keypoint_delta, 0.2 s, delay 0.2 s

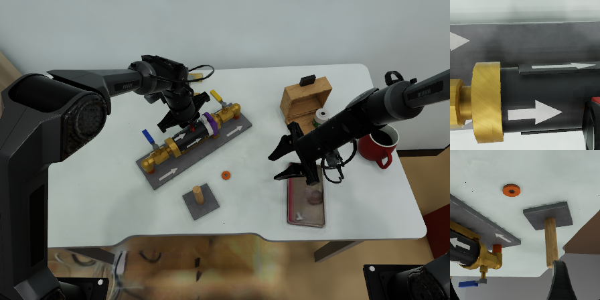R 100 577 273, -66 74 -11, 17 0 -99, 45. L -117 624 426, 4 99 14, 79 -12 60, 7. Camera 728, -3 87 48, 100 3 0

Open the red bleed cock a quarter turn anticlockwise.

R500500500499500504501500495 L502500500527495519476504478
